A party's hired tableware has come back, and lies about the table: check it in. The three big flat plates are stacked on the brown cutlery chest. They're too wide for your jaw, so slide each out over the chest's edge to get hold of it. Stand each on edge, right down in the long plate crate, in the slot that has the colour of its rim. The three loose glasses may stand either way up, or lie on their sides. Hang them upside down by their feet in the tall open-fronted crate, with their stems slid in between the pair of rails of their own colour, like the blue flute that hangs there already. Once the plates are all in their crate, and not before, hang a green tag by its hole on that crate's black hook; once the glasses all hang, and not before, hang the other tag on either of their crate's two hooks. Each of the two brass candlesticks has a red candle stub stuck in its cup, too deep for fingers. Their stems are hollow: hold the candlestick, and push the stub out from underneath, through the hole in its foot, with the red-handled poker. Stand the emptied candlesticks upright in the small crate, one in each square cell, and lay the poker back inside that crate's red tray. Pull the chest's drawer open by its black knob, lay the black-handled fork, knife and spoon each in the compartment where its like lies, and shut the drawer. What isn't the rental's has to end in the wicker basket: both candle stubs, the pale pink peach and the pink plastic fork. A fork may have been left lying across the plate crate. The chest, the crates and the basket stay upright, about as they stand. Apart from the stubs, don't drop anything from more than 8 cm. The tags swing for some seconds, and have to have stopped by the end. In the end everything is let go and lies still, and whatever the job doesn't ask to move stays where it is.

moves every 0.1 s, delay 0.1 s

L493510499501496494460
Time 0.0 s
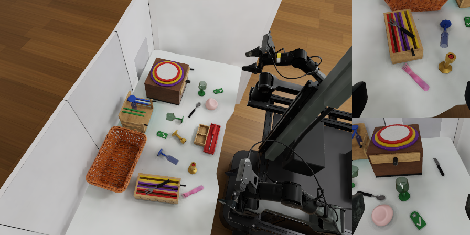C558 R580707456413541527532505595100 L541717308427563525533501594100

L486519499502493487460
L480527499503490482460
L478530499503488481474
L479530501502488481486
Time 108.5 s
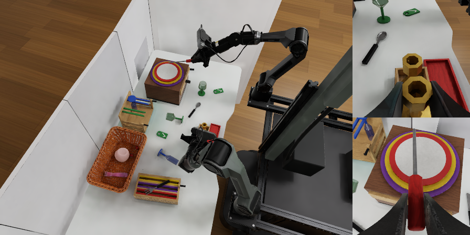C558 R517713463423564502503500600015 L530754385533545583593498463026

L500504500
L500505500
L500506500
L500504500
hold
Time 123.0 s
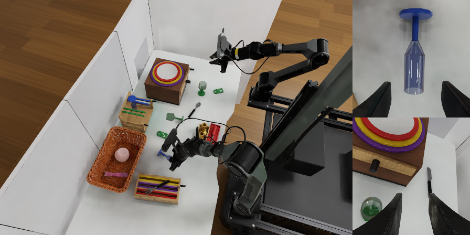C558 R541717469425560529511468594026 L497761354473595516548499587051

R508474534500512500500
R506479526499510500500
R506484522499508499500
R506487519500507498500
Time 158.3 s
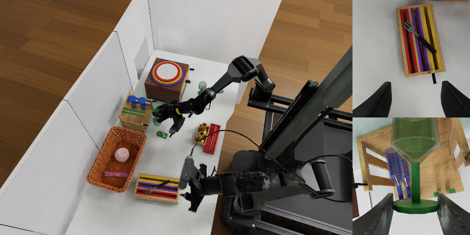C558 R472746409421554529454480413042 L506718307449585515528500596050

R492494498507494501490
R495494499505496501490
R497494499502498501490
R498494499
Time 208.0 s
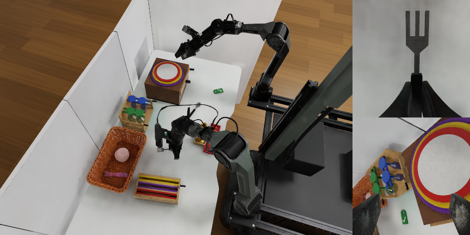C558 R501711467425564482545569557067 L494759364486599499492500600010

R487516508514490496500 L513505541500509500491
R490513507511492497500 L511503531500507500491
R490512508512492497500 L511503531500507500491
R489513507513492497500 L512503534500507501491
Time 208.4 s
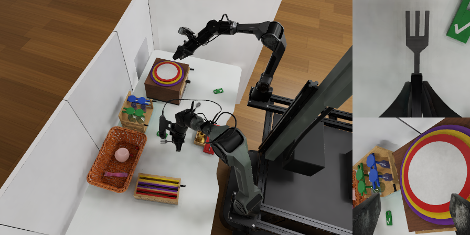C558 R498715469428568483542561568067 L497761375486599501501499600010

R487515508515490497500 L514504541500509501491
R490512507512492497500 L511502531500507501491
R490512508512492498500 L512503531500507500491
R488513509512492498500 L512504534500508501491
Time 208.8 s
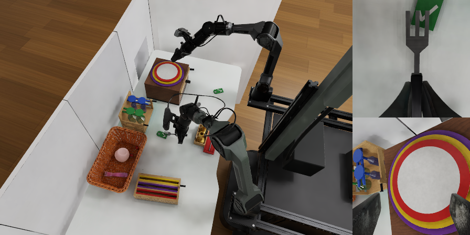C558 R495719471432572486537551578067 L501763386485599502510499600010

R487515510514490497500 L515505540500510501491
R489512508511493498500 L513503531500508501491
R489512509512492498500 L511505527500508501491
R488512509513492498500 L509507523500507501491
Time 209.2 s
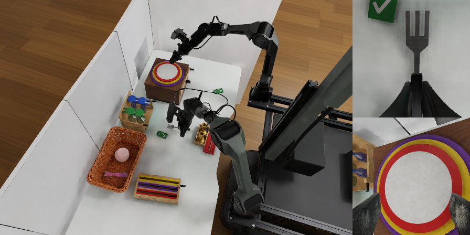C558 R493723473435575488532542585067 L505766396485599504518499598010

R487512509513491498500 L508509523500507501491
R489511508512492498500 L509508521499506501491
R490510508511493498500 L506507515500504500491
R491509507510494498500 L504507510
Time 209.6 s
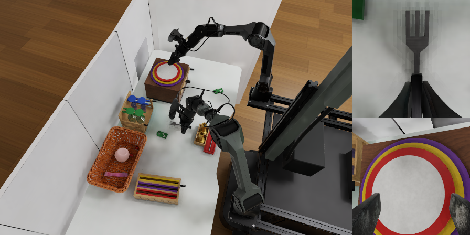C558 R490727475437577491526532591067 L508770402485599505524499597010

R491508507509494498500 L502506506
R492507506508495499500 L501506507500502501491
R492507505508495499500 L501505508
R492507505508495499500 L501504509
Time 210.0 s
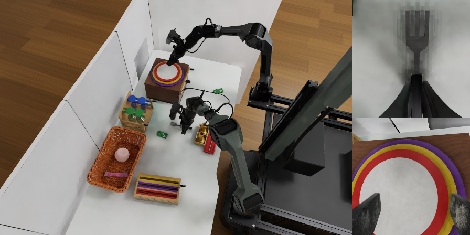C558 R488729477439579493522525594067 L508774402485599503526501597010

R492507505508495499500 L501504509
R493504504506496499500 L501501508
R495503503504497500500 L500499508
R496501502503498500500 L501499507
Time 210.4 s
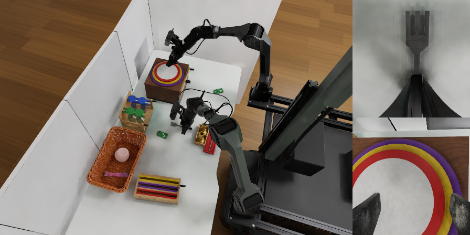C558 R487731478440580495518520596067 L508776403485599503527501596010

R496501501503498500500 L501499507
R497501501 L501499506
R496501501 L501499506
R497501501 L501499505
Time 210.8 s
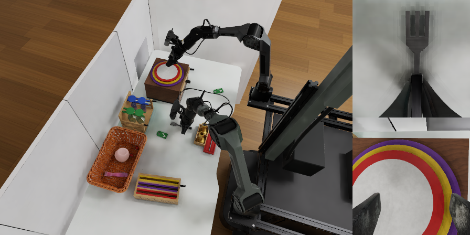C558 R487731478441580495517519597067 L508776404484599504527501596010

R498501501 L501499503
hold
hold
hold
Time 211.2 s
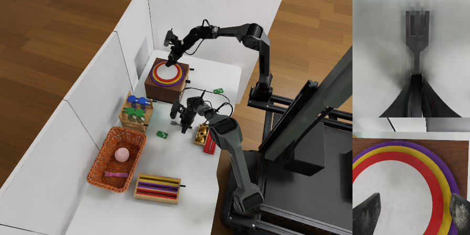C558 R486731478441580496516517597067 L508776405484599504527500596010

hold
R500504500 L500499500501500500521
R499508500 L500499500501500500521
R500512500 L500499500500500500516
R501515499
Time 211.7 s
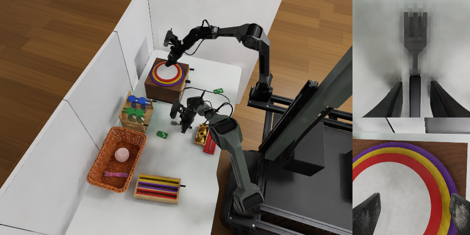C558 R486732479440580497516516597067 L508775405484599505527500596029

R502517498 L501500498
R502517498 L501500498
R502512497 L502491498
R502508497497501500500 L503484498
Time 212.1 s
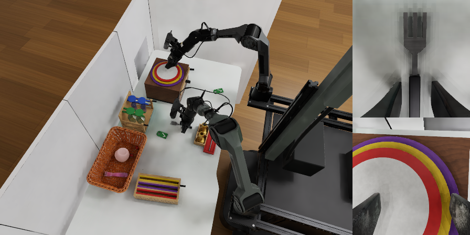C558 R486736479440580497515515598067 L508775405484599505527500596030

R502504498497502500500 L503479498
R502503498 L502481500
R502503498 L501482501
R502504498 L501484501
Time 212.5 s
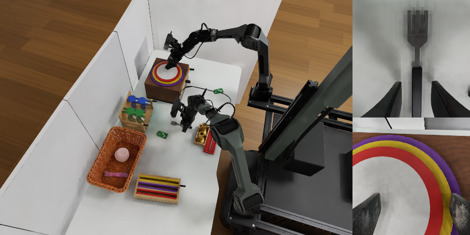C558 R486737479440580497516515598067 L509772404484599504527501596030

R502503498 L501483502
L501483502
L501483503
L501484502
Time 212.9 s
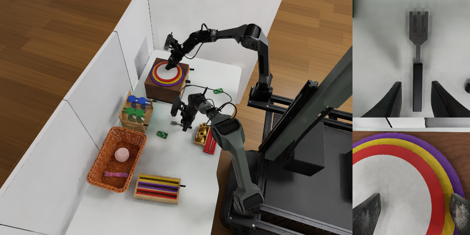C558 R486737479440580496517517597067 L509769404484599503527501596030

L501485502
L501488503
L500490503
L500492503
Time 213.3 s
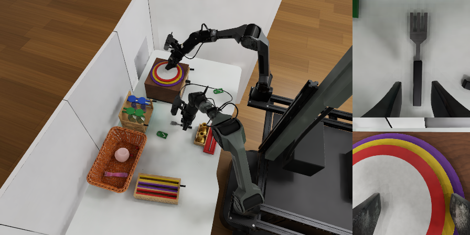C558 R486737479440580496517517597067 L509766404484599503527501596030

L500493503
L500493503
L500493503
L500494502
L500496501
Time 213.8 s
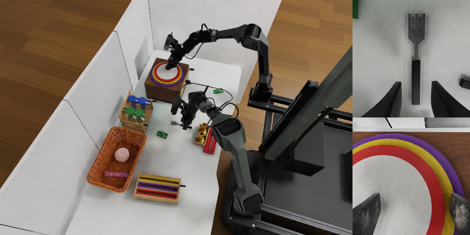C558 R486737479440580496517517597067 L509765404484599504527501596030

hold
hold
hold
hold
R500500496 L494492508508497500516
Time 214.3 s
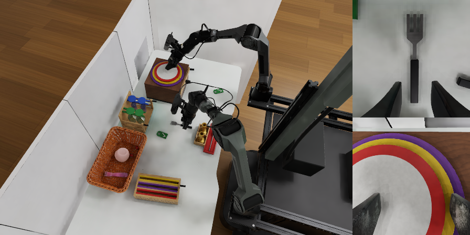C558 R486737479440580496517517597067 L510765404484599505527500596030

R499500492 L489484515516494501516
R498500487 L485478522521492502509
R497500483 L483478524523490503500
R496500481 L482480524523490502500
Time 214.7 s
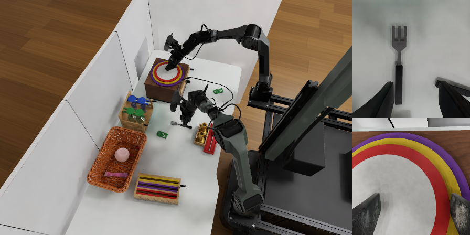C558 R486737477440580496518518597067 L507759410482596519523485596046

R496500479 L482480524523490502500
R495500479 L482480524524490502500
R495500479 L483480523524490502500
R495500480 L483480521524490502500
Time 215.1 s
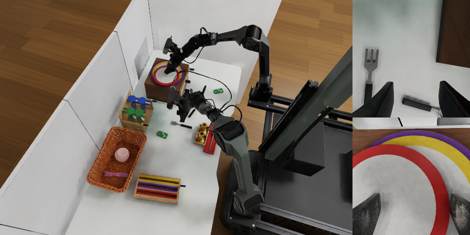C558 R485737470440580496518518597068 L502752418476588540515462591046

R496500480 L483480519524491502500
R496500479 L483481517525492501500
R496500479 L483481516525492501500
R497500485 L484483515525493501500
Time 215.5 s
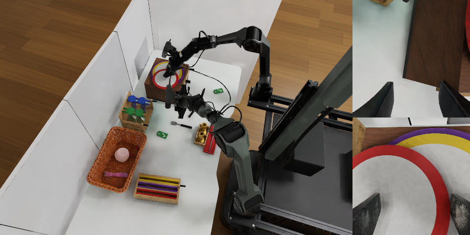C558 R484737464440580496518518597068 L498745425469574559508440580046

R498499492 L484485515525493500500
R498500497 L484487514525493500500
R498500498 L484488512525494500500
R498500498 L486493509525495500500
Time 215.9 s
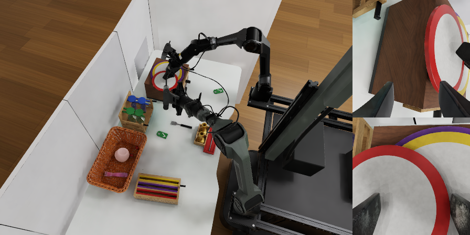C558 R483737462440580496518518597068 L493739431463555575502420560046

R499500499 L487500507524497500500
R499499499 L487505503524497500500
L488507501524496499500
L489508498522496500500
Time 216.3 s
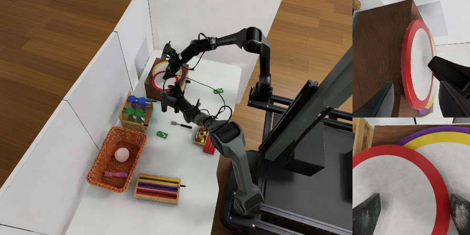C558 R483737461440580496518518597068 L489736434459533585501407536046

L489509496521497499500
L491509496517497499500
L492510495517497499500
L492511494517497499500
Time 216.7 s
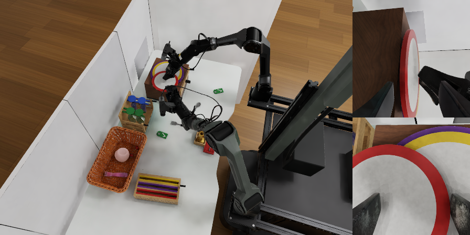C558 R483737461441580496517517597068 L486736434456513589500401515046

L492512493516497499500
L494511493510498499500
L496508494505499499500
L497506495
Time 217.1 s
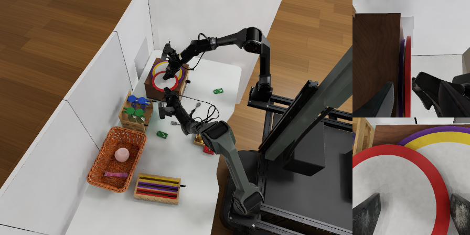C558 R483737461441580496517517597068 L484737434454501589500400500046

L498507496
L498507496
L498508496
L499507497
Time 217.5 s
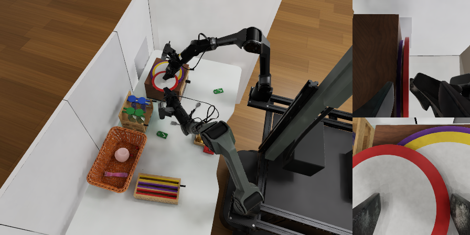C558 R483737461441580496517517597068 L484737433454499589500400499046

L500506498
L500504499
L500502499
hold
